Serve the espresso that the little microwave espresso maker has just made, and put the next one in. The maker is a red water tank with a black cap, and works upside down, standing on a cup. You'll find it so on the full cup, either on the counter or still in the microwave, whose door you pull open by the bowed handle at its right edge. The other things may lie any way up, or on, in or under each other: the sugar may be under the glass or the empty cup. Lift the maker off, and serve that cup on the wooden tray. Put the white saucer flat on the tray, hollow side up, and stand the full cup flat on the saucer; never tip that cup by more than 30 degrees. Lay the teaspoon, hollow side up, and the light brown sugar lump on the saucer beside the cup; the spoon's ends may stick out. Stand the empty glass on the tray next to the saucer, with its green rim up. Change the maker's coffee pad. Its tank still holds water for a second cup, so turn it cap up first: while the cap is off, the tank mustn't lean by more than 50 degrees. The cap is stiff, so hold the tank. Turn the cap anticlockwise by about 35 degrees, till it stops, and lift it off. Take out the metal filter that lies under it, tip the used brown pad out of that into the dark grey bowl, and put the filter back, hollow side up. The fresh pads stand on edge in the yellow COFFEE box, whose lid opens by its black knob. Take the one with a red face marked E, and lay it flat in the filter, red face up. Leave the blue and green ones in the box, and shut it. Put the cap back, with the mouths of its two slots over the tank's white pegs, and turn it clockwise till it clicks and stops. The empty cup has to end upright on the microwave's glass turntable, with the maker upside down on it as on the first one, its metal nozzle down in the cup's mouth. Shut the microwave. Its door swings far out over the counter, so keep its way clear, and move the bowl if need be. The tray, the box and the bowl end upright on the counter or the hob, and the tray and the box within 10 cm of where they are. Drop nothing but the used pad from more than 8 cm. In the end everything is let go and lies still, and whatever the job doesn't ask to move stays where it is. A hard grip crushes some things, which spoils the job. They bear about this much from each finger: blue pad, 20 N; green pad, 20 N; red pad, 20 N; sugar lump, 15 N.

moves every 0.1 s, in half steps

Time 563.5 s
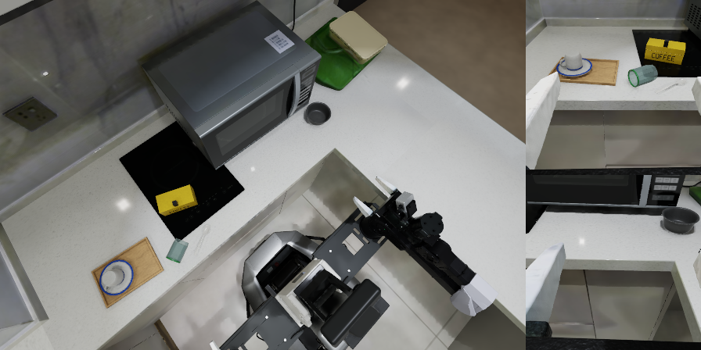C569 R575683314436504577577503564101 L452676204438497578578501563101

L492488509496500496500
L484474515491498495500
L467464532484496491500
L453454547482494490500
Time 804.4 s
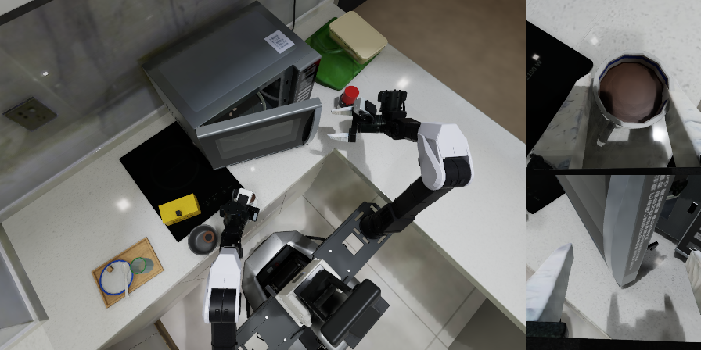C569 R550676367408532523524500597089 L483721317526557578595500468052

L497504500
L497504500
L499504499
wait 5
L499476499
L499448499
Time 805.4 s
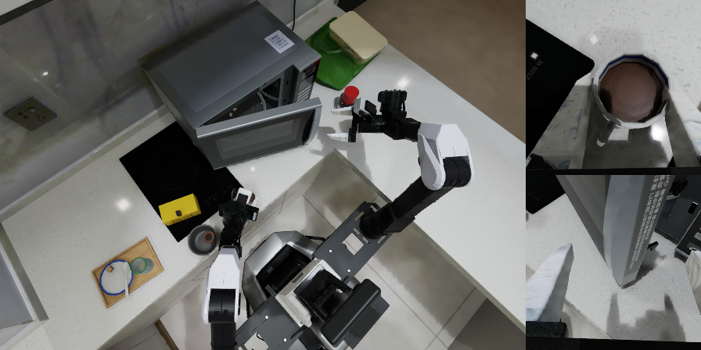C569 R550676367408532523524500597089 L482721316526559576595499468052

L468426485503488497490
L441406480511480494490
L427420473511480494490
L430446470508482497490
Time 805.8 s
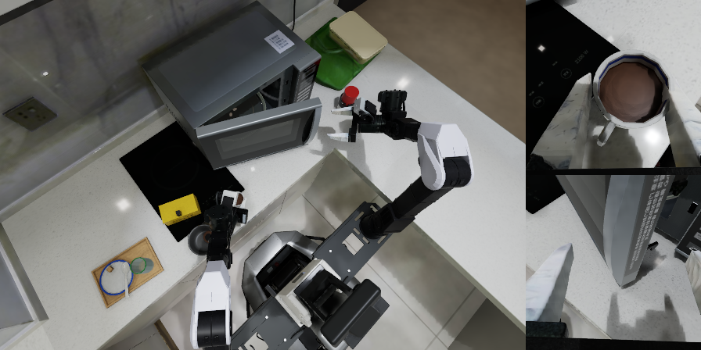C569 R550676367408532523524500597089 L471709311519557580598496479052

L434462469505486497490
L463472481504492498490
L461466484506492500490
L452466476506490500490
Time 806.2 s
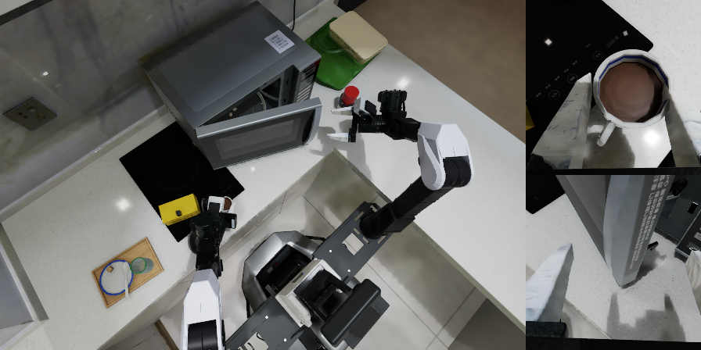C569 R550676367408532523524500597089 L461707306514557581599495487052

L433462470506486500490
L458470481506492500490
L462472483506494500490
L452472476504492501490
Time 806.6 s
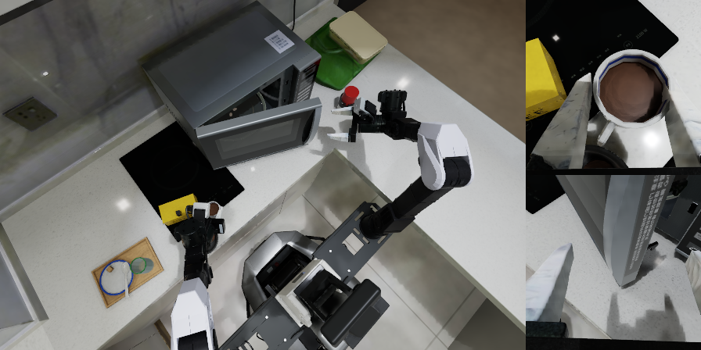C569 R550676367408532523524500597089 L451704302509557582600493494052

L433466470506486502490
L458468481506492502490
L461472481506492502490
L450472475504492501490
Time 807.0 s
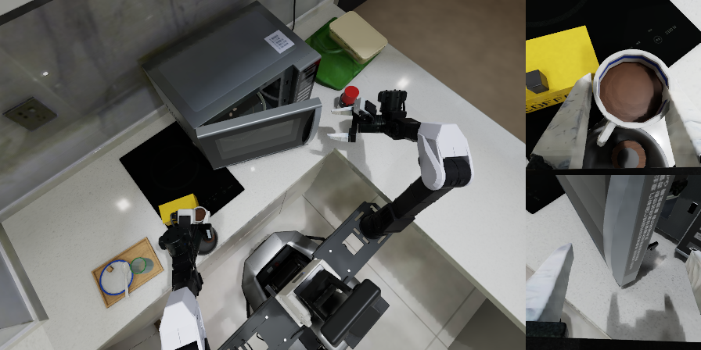C569 R550676367408532523524500597089 L441702297503557582600494501052

L436468467506488502490
L456470480507490501490
L461472481506492502490
L452472476506492502490
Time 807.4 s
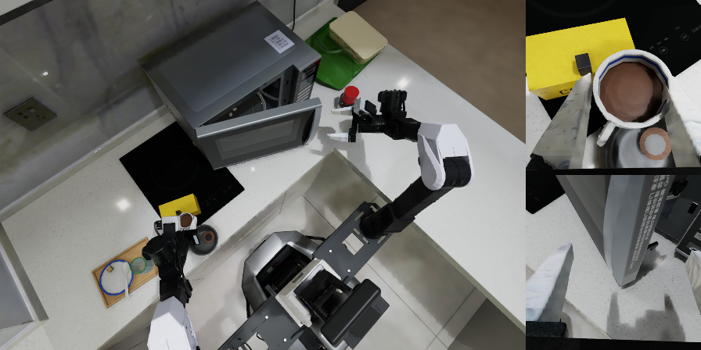C569 R550676367408532523524500597089 L431700291497557582599494508052

L434468469506488502490
L456472480506492502490
L458472481507492504490
L449468476506490505490
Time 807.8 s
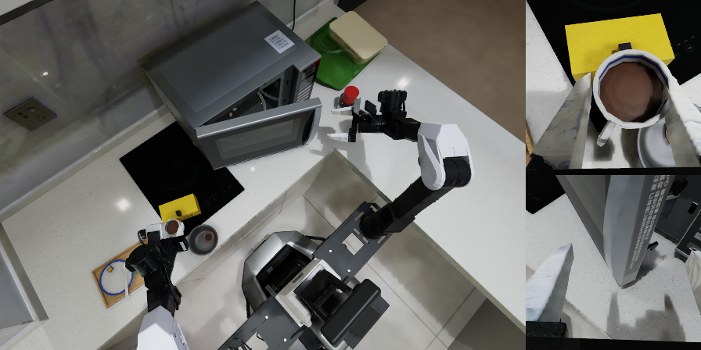C569 R550676367408532523524500597089 L421699286491557582599494515052

L433466467506486505490
L456470483506492505490
L459472483506492505490
L450472475505490507490
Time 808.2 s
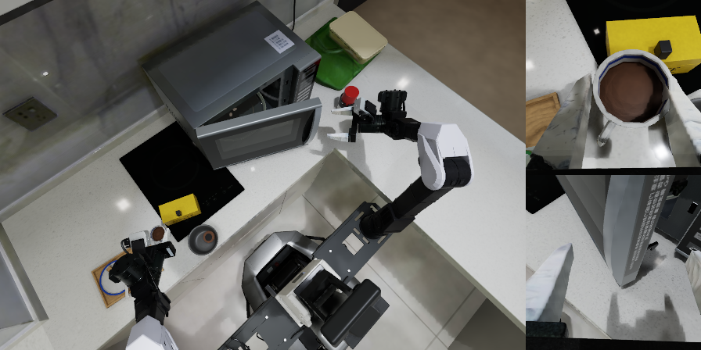C569 R550676367408532523524500597089 L411697281484556581597495522052

L434468466505486507490
L456472480504492504490
L458474481506492505490
L449476473505490507490
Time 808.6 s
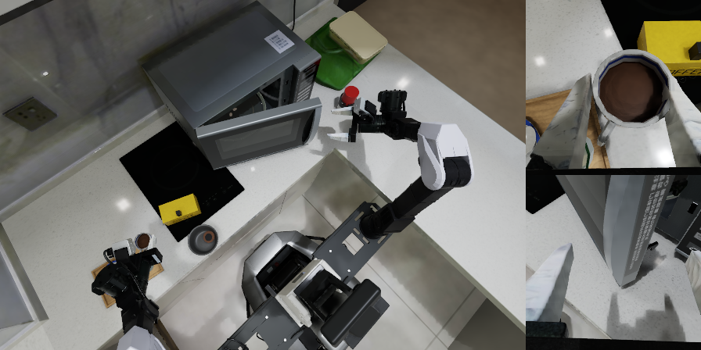C569 R550676367408532523524500597089 L402694275477555580595496530052

L434474463503488508490
L458478479503492505490
L460482476503492505490
L453486466503490505490
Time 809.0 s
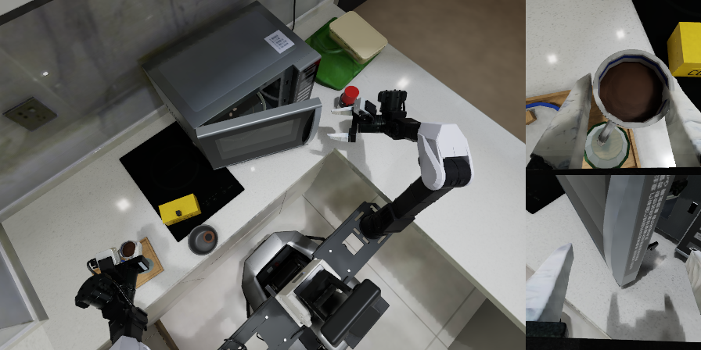C569 R550676367408532523524500597089 L392693269471555578593498536052

L438488456503486505490
L460486473502492504490
L468494469502492504490
L465500458502492504490
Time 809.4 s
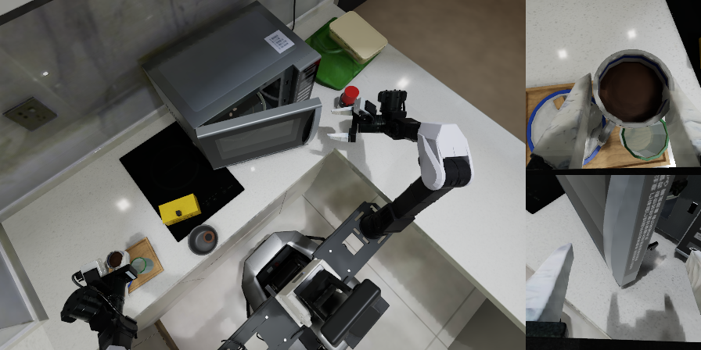C569 R550676367408532523524500597089 L384694261465555576590499543052

L455506445500488506490
L464518441500486503490
L474526442499488501490
L481526446497490500490
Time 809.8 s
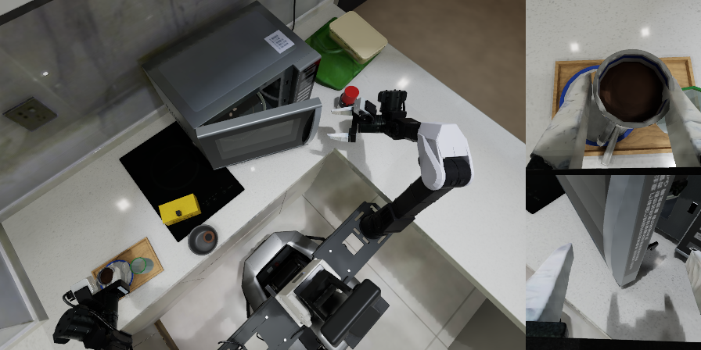C569 R550676367408532523524500597089 L377700250458557571586500551052

L486514464500494500490
L493512478500496500490
L495514485500496503490
L495516485499496501490
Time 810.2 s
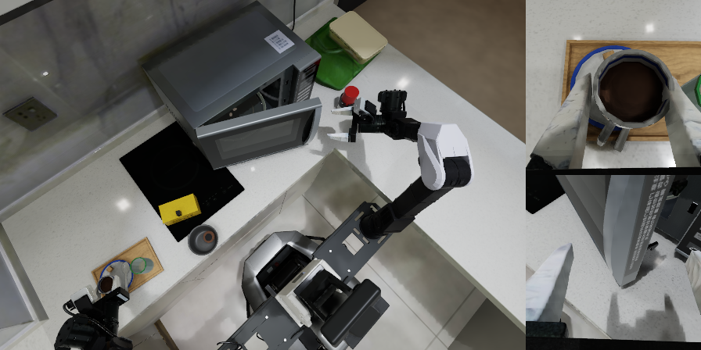C569 R550676367408532523524500597089 L376705244457558569584499554052

L495516488499496501490
L495508490
L497504492500498503490
L495502493
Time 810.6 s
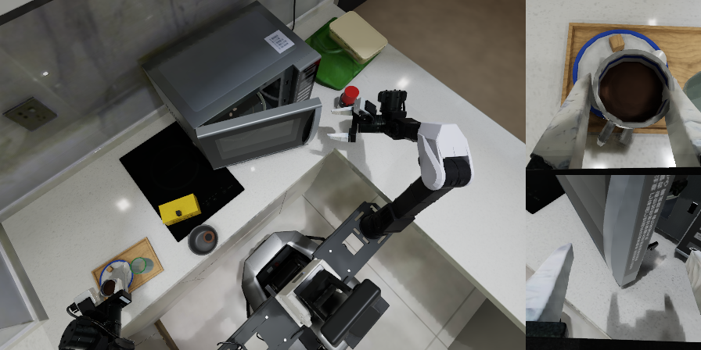C569 R550676367408532523524500597089 L375709242456560567583498556052

L494500495500498503490
L496500496
L497500495500496503490
L497494497
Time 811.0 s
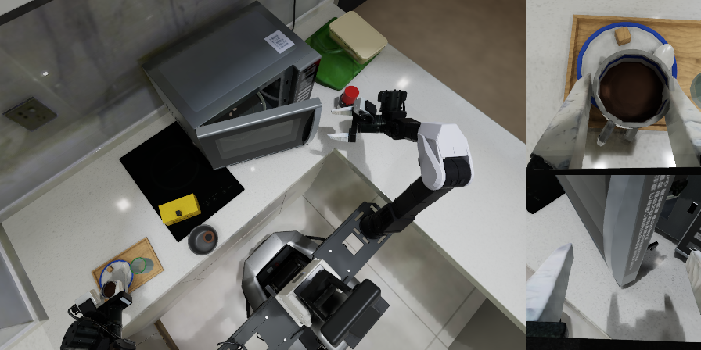C569 R550676367408532523524500597089 L375712241455561566582499557052

L499490501
L497488503
L497488503
L497488503
L497488503
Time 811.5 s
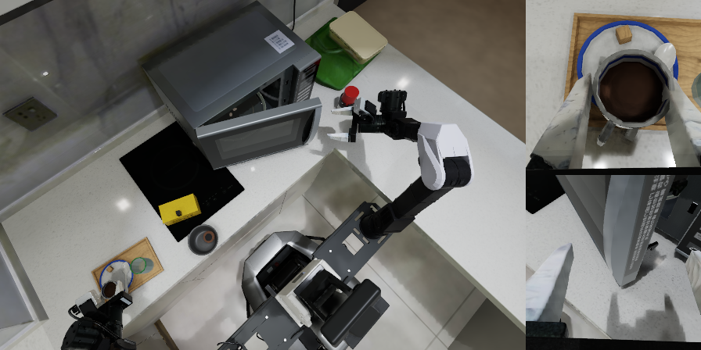C569 R550676367408532523524500597089 L375712240455560566582499558052

L497490503
L499490501
L499492501
L499496501
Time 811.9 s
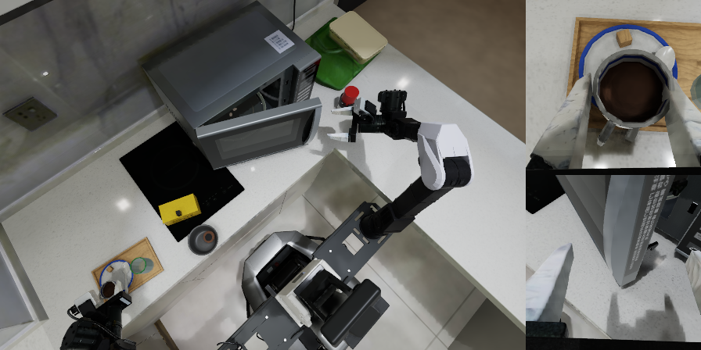C569 R550676367408532523524500597089 L374710241454560566582499558052

hold
hold
L487504518
L477508533
L475508537
